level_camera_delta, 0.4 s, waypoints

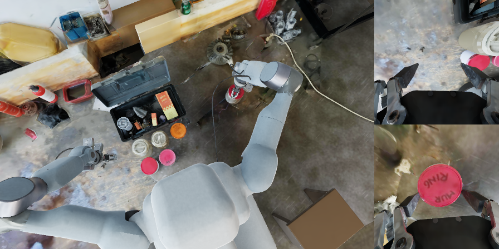R 299 1342 493, 0 100 0, -35 0 -94, 96. L -434 1239 60, 0 100 0, 99 0 16, 100. Camera 1476, 0 98 20, 100 0 0

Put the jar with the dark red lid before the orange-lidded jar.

R410499386501545501475 L500500500500500500501
